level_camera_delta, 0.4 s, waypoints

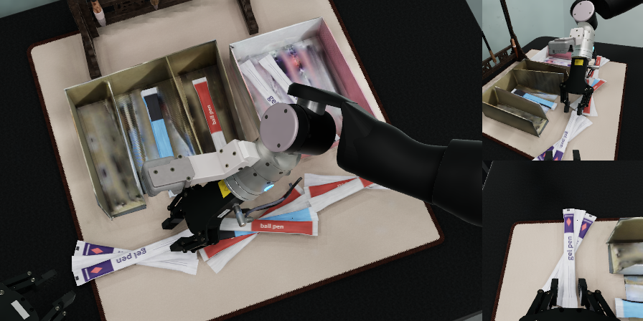R -92 949 219, -63 70 -33, -35 12 93, 28. L -224 853 129, 64 47 61, 69 -1 -72, 28. Camera 1000, 0 95 33, 100 0 0

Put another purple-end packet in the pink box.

R485526494500500500501 L500500500500500500499
